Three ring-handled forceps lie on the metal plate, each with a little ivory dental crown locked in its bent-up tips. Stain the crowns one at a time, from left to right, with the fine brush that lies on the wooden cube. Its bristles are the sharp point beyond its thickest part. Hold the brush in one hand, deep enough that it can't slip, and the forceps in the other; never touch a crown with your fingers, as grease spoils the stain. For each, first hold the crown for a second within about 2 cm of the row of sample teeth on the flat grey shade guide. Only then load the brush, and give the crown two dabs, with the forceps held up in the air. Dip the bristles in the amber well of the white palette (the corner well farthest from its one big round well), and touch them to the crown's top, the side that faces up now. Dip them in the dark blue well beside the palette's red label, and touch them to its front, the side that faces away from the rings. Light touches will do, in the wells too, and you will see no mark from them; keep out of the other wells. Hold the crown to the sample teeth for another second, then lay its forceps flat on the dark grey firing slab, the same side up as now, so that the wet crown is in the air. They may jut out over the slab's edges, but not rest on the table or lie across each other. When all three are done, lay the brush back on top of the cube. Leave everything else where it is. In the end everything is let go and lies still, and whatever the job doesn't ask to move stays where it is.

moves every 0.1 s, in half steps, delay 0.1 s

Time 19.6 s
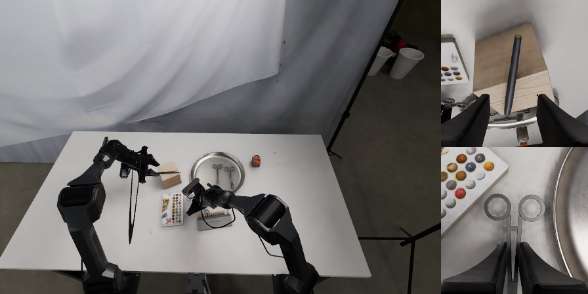C551 R475733358466588533570500572011 L431709385555582516490487599041

L492468502508506473500
L496472502520522487500
L499476503534538500500
L499476503558564514500
L502478504575586520500
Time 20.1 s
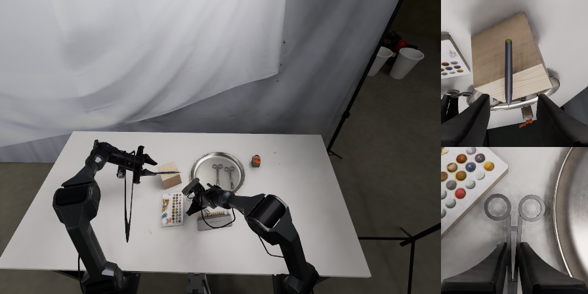C551 R475733358466588533570500572011 L430708385563576516512469594041

L502478504586598524500
L500478504591602525500
L500476504591602525500
L500476504592602527500
L500478504592602527500
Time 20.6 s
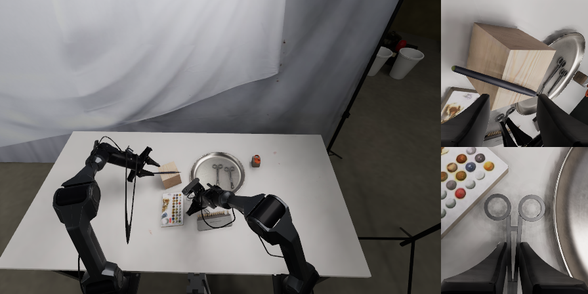C551 R475733358466588533570500572011 L430709384563576516565437542041

L499478503592602527500
L498478505592602527500
L498476505592602527500
L498476505592602527500
L498476505592604527500
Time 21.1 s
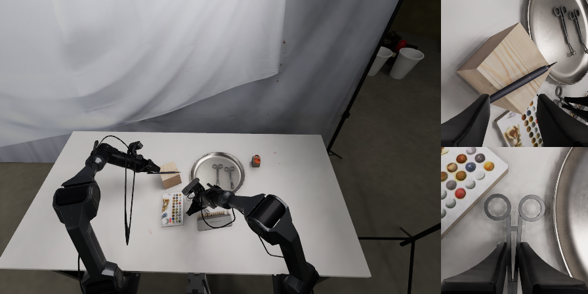C551 R475733358466588533570500572011 L430709384563576517573451452041

L497476506592604527500
L497476506592604527500
L498474508579586523500
L497474506565570519500
L497476506541542512500
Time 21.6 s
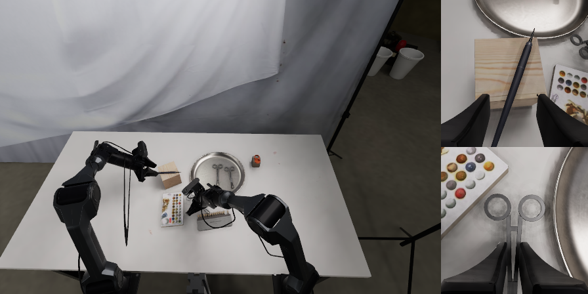C551 R475733358466588533570500572011 L430709385563575518526501403041

L497476506524522507500
L497476506514508504500
L498476508508504502500
L495476507508502502500
L495476507508502502500
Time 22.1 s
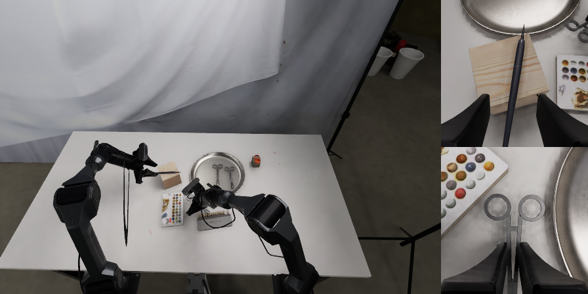C551 R475733358466588533570500572011 L430709385563575518518508402041

L497478506505502502500
L497480504
L498484501
L500490500
L500496500
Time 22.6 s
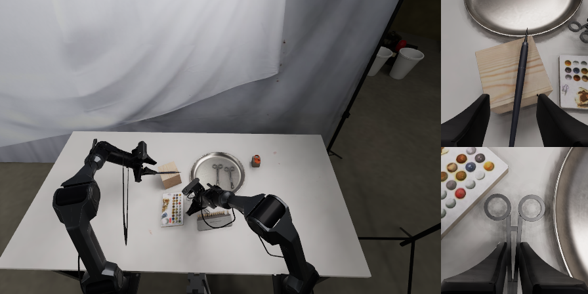C551 R475733358466588533570500572011 L429706386563575519517511402041

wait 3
L515514503499504498500
L532526505496506497500
L539538504494508497488
L543544504491508496488
L539542504491506496493
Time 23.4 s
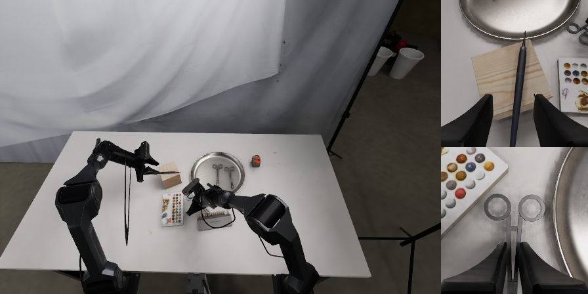C551 R475733358466588533570500572011 L433710386564576515513509401030

L532534505494504497500
L527526503495502496500
L523524505
L522524506
L522524506
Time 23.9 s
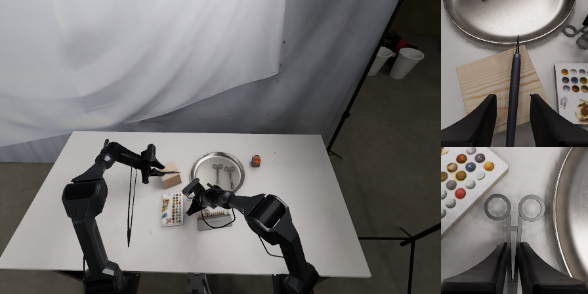C551 R475733358466588533570500572011 L437713386565575511510506401029

L521526505
L520526503496500497500
L514524501
L512522500
L510516501
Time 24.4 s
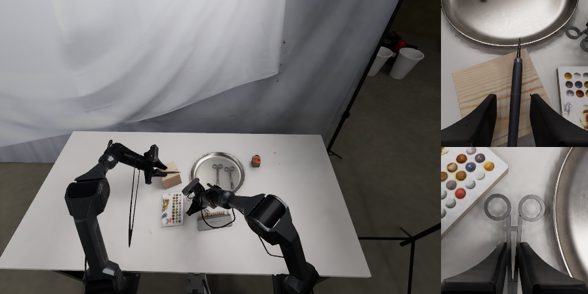C551 R475733358466588533570500572011 L439716386565575511510506401029

L508512502
L508512502
L510512501
L508510502
L504506503
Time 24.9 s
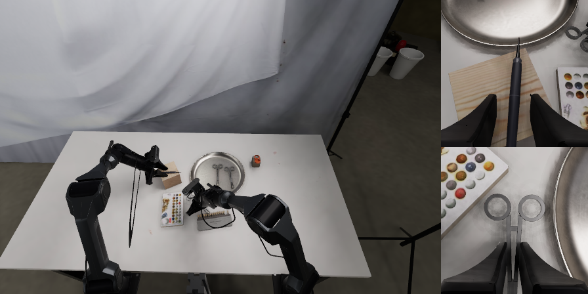C551 R475733358466588533570500572011 L440716386566575510510505401029

L501506502
L500506500
L500504500
L500504500
L500504500
L500504500
L500504500
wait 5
L500504500500500500491
L500504500500500500491
L500502500500500500476
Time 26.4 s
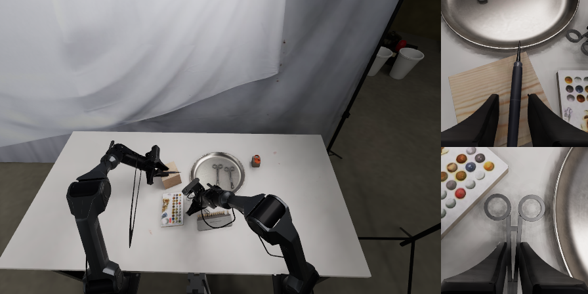C551 R475733358466588533570500572011 L441716386566574510510505401021

L497502499500500500479
L496502500500500500492
L496502500500500500492
L496502500500498500492
L497482499
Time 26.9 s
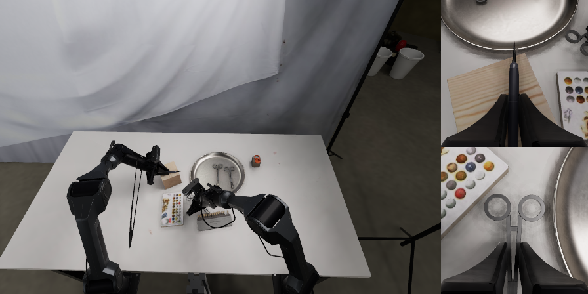C551 R475733358466588533570500572011 L441717386567574510509505401009

L496462497
L496448497501496502492
L495434503506494503492
L497438504508496502492
L499448503507498501492
L501462502
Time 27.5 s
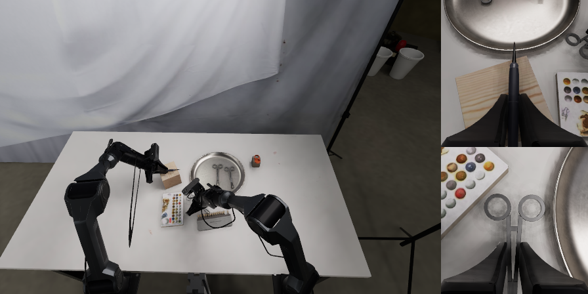C551 R475733358466588533570500572011 L440713387565575512512505401009

L501466502
L503466501
L503466501
L503470501
L502480499
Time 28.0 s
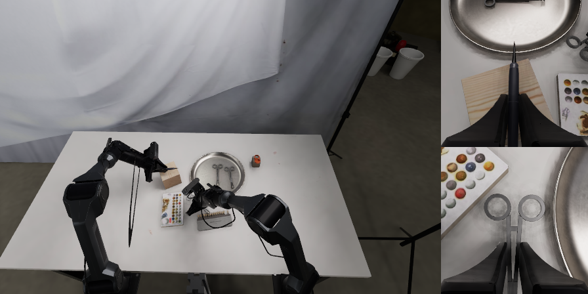C551 R475733358466588533570500572011 L440710387564575514513508401009

L503492496
L503498496
hold
hold
hold
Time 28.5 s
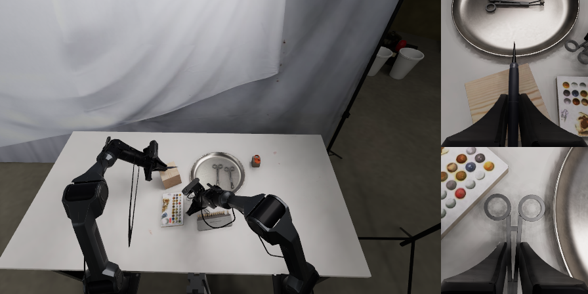C551 R475733358466588533570500572011 L440708387565575514513507401009

hold
R502488499
R501478497
R503462501496508502490 L493500492
R503446505493518504490 L489502483
R503450510490530508490 L482504459496492500492
R502462512490536510490 L478510439491486500492
R502474512490540510490 L485512440484476500492
R504480511487540509490 L495514453481468499492
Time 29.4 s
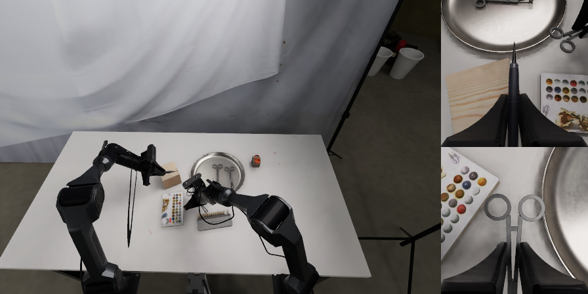C551 R476727360468589533582509556011 L438708378564576513517503401009

R506480515487542509490 L503514469477460499492
R507484517487542509490 L510514476475458500492
R507486517489542508490 L514514481472456499492
R508490514488540507490 L515514482472458499492
R508492514486540508490 L513516482472458499492
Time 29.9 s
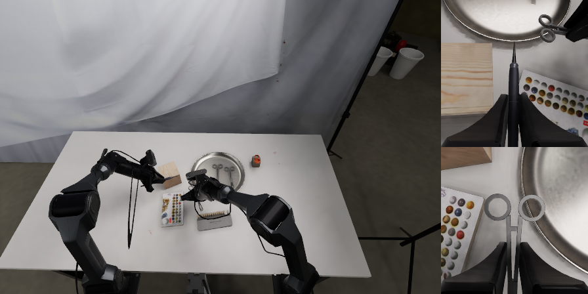C551 R475724362471589535594520528011 L440710372559579516543486411009

R508494514486540508490 L513516482473458501492
R508494514486542508490 L512516480473458501492
R510492515486542508490 L512518480473458501492
R513492516486542508490 L510518481473458501492
R513492516486542508490 L510518481473460501492
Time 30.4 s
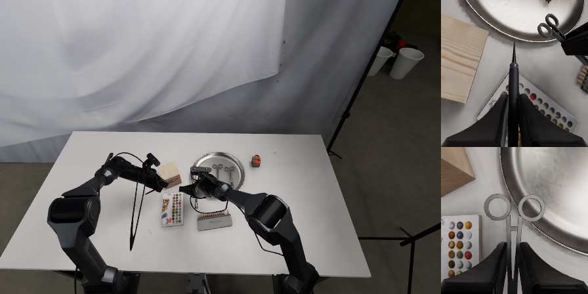C551 R475722364474590534596529498011 L443712367555582516565470430009

R513492516486544508490 L510516481473460501492
R511492517486544508490 L510516481473460501492
R511492517486544508490 L511516478474460503492
R514492517485542506490 L511518478474460503492
R516492516485542506490 L511518478474460503492
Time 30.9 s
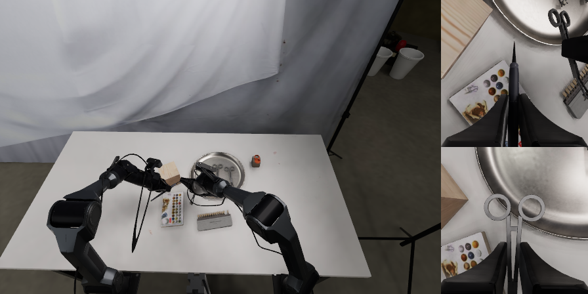C551 R475721366477592533588534467011 L447714362550585514581459457009

R515494515486542508490 L510518481473458501492
R512494514484544509490 L508518482473458501492
R512494514484544509490 L508516482474458503492
R513494511486538508490 L510516481474460503492
R512494509487532505490 L510516481474460503492
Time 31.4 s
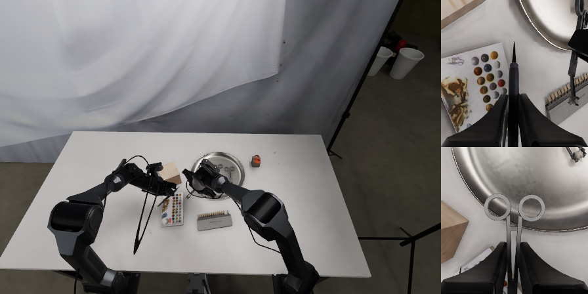C551 R475720369480593531572536441011 L450716358546588510588454490008

R512496505492520502490 L509522479476462502492
R511498503495512498490 L507524480476464502492
R510500501496506497490 L504522486485474501492
R510500501 L500522496492484502492
R510500501 L497526499499494503492
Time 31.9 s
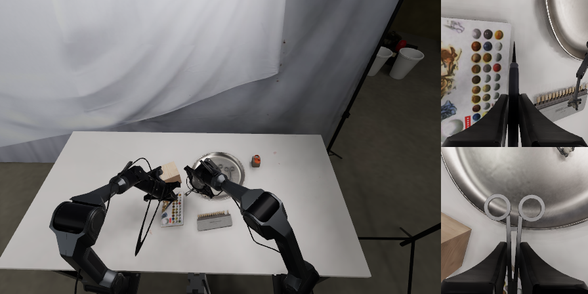C551 R475719370481593530566535434011 L452718354544589506588455516008

R510500501 L496528502
R508498502 L497532499
R506498503 L499534498
L499532498
L500526500
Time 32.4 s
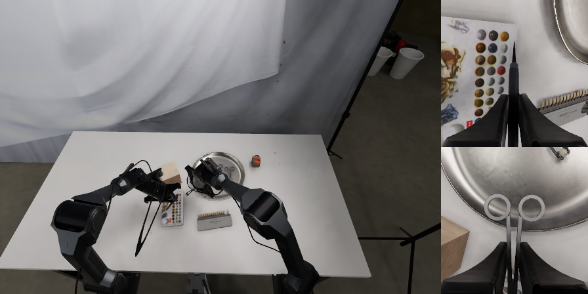C551 R477719370482594529566534433011 L452721354544590508588456516008

L498520501
L497516499
L497516499
L497516499
L497516499
L499512498
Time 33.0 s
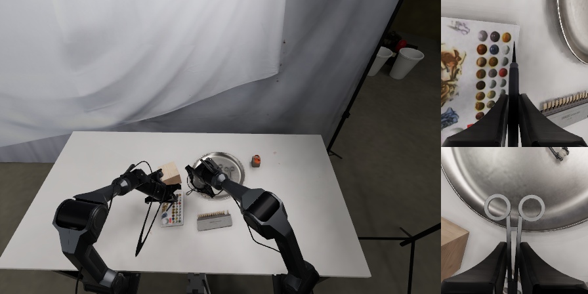C551 R477719370482594529566534433011 L452722354544590507588456516008

L499508498
hold
hold
hold
hold
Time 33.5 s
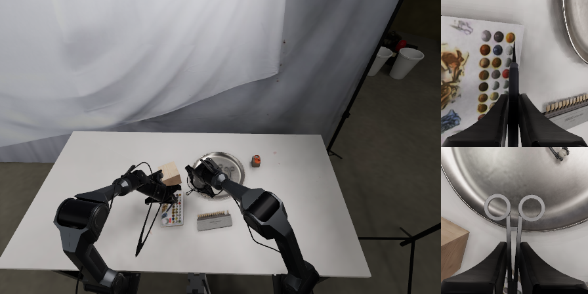C551 R477719370482594529566534433011 L452723354543590507588456516008

L500506500
L502512499
L502514499
L500516500
L501516502
L501512502
L499510498
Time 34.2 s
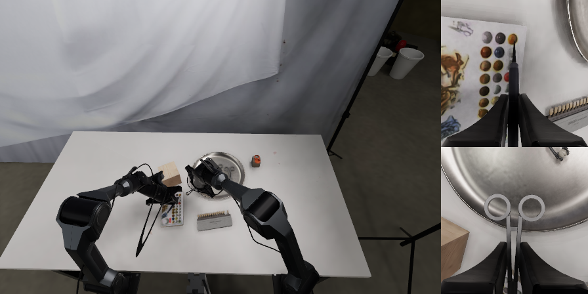C551 R477719370482594529566534433011 L452726355544590508588455516008

L498508496
L497508495
L497508495
L497508495
L497508495
L498508496
L498506496
L498506496
L498506496
L498506496
L498504496
L498504496
L498504496
L499504498
L499504498
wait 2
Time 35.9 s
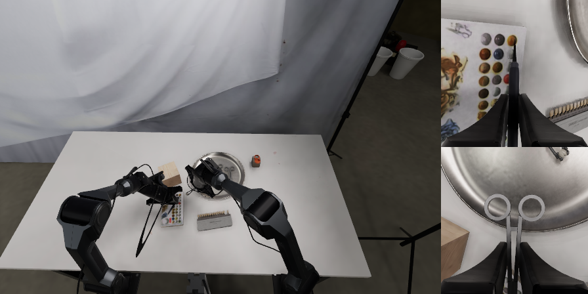C551 R477719370482594529566534433011 L452726355544590508588456516009

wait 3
L499488498
L499476498
L509450491499504503492
L515426485504510507492
L527392478508518510492
L536366483513522511492
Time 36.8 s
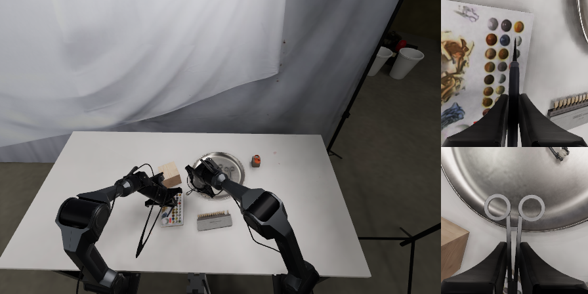C551 R477719370482594529566534433011 L452722350538592503591462515009

L541360482516522512492
L539366476516522512492
L538388474512522509492
L537404475511522508492
L527436487509514500492
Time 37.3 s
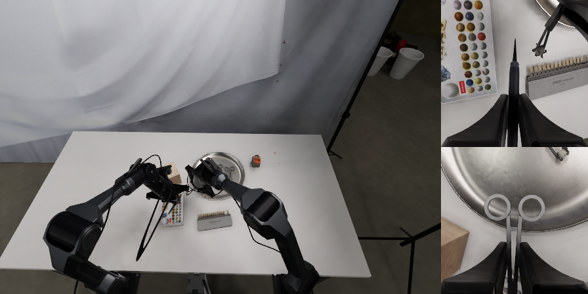C551 R477719370482594529566534433011 L459704345529596500596471501009

L519458497508508493492
L513470507508504489492
L514470508508504489492
L514468508509504491492
L512468509509502491492
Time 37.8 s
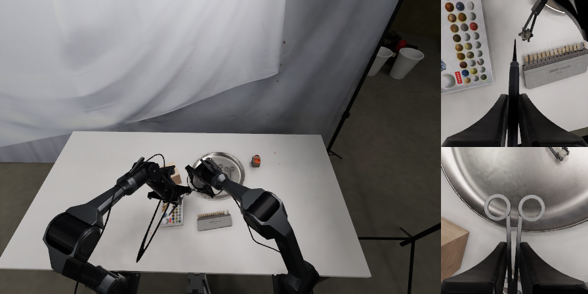C551 R477719370482594529566534433011 L460703343529596498596471498009

L512470509510502492492
L512470509510502492492
L512470509510502492492
L509472509508502493492
L509474509508502493492
L506480506505500497492
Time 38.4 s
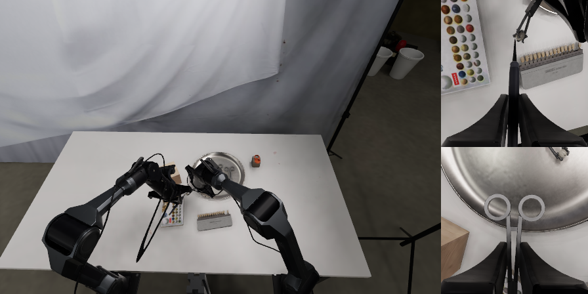C551 R477719370482594529566534433011 L461701344531595500595469497009

L502490504
hold
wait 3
L500504496499500498492
L502508495498500496492
L502512492495502496492
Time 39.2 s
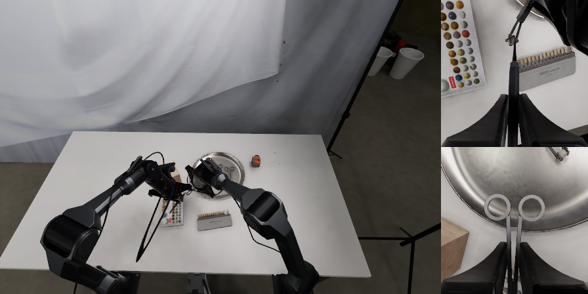C551 R477719370482594529566534433011 L462700345532595502595468496009

L502516492495500496492
L502514495
L502512495
L501510497
L501510497
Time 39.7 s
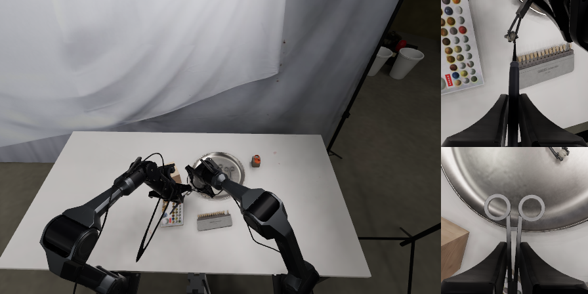C551 R477719370482594529566534433011 L462701344534594500594466497009

L501508497
L501508497
L501508497
L500506500
hold
hold
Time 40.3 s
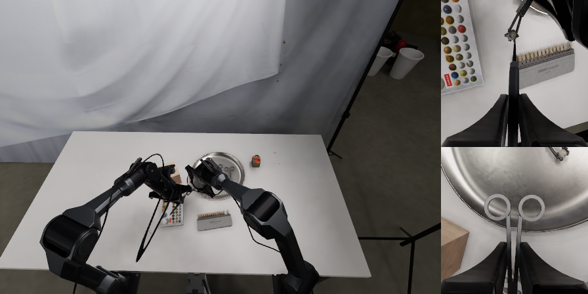C551 R477719370482594529566534433011 L462701343534594500594466497009

hold
L500504500
L501506502
L501506502
L501506502
L500504500
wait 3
L502504499499500498492
L502506499
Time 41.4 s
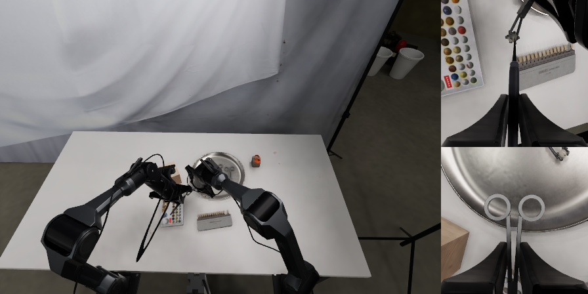C551 R477719370482594529566534433011 L462702344535594500594465497009

L502504499
L502504499
hold
L500504500
hold
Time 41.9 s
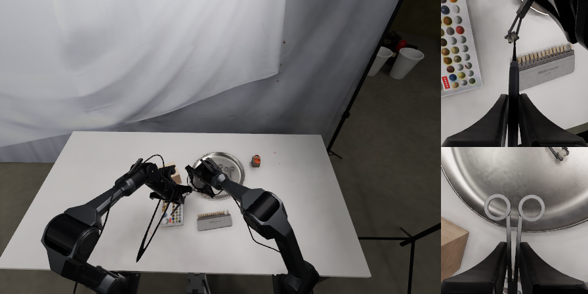C551 R477719370482594529566534433011 L463703344535594500593465497009

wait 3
L497490499
L493478499
L480472488497496499492
L471464480498492496492
L466492466501488493492
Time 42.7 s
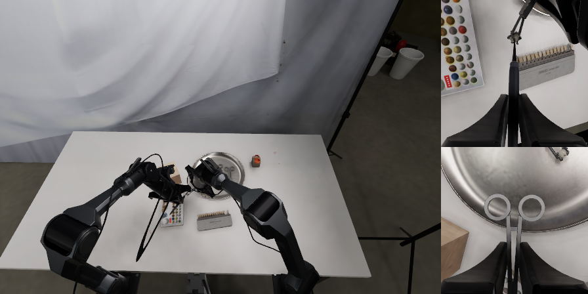C551 R477719370482594529566534433011 L460701343536593500593464499009

L463524457501486493492
L472536461501488493492
L473540467505488493492
L473542467507486492492
L473544467505486493492
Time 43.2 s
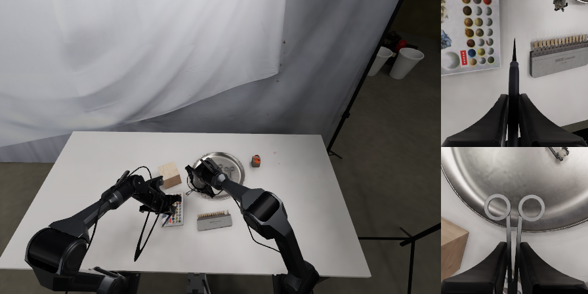C551 R477719370482594529566534433011 L453709333539592501592461509009

L476542472505488493492
L480536479505490493492
L484528484506492494492
L487522489507494496492
L491516491505494497492
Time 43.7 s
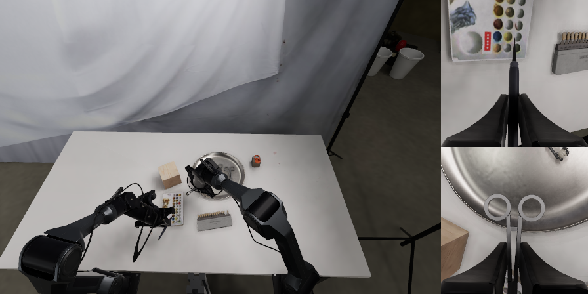C551 R477719370482594529566534433011 L448719327542591504589458516009

L494508497505496497492
L498506501
L501508502
L502510504
L501514502
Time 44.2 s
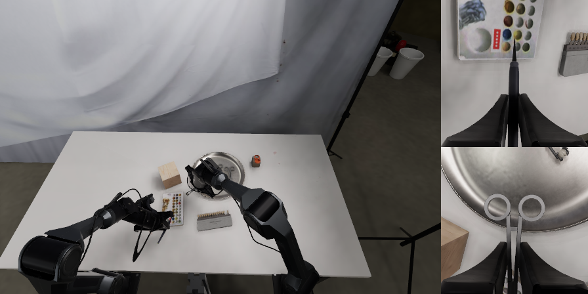C551 R477719370482594529566534433011 L448722326543590507588456517009

L502516499
L502512499
L502506499
hold
hold
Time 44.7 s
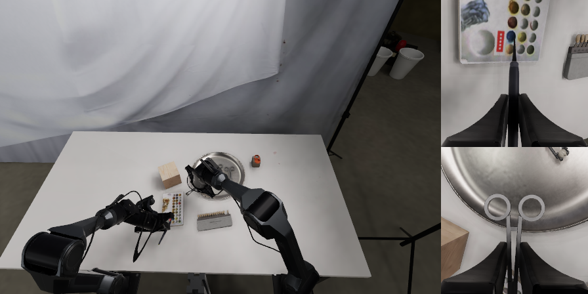C551 R477719370482594529566534433011 L448724326543590507588456517009

hold
L502506499
L504512498
L504512498
L504510498
L504512498
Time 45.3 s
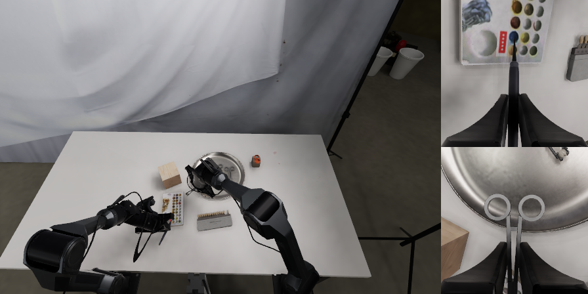C551 R477719370482594529566534433011 L448726326543590507588456518009

L504508498
L502504499
hold
hold
hold
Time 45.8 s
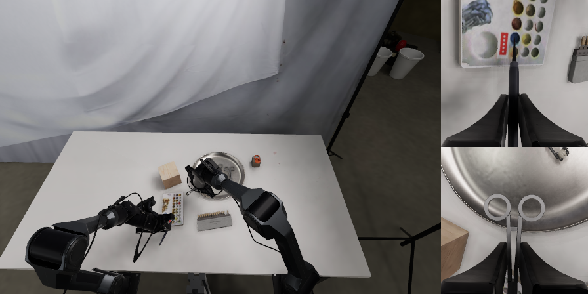C551 R477719370482594529566534433011 L448727326543590508588456517009

hold
L501504497
L501506497
L501506497
L501506497
L500504496
L500504496
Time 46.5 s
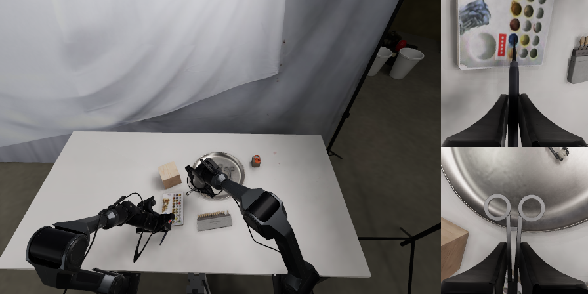C551 R477719370482594529566534433011 L448727327544589508588455516009

L500504496
L500504496
L500504496
L500504496
L498504496
L498504496
L498502496
L498502496
L498502496
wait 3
L501490497
L502478499499502498492
L515454515507494492492
L529432532518488483492
L544408551528482476492
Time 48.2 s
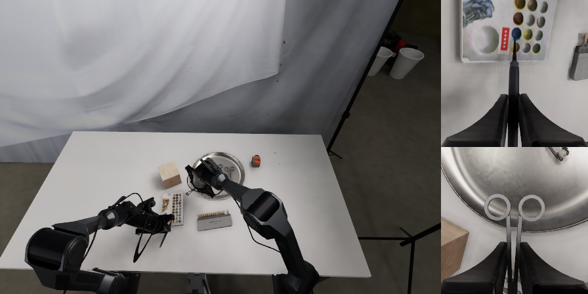C551 R477719370482594529566534433011 L448725326544589509587455520009

L556394561534480470492
L559388566536478469492
L557386567536478469492
L546408559529482475492
L538430548523488483492
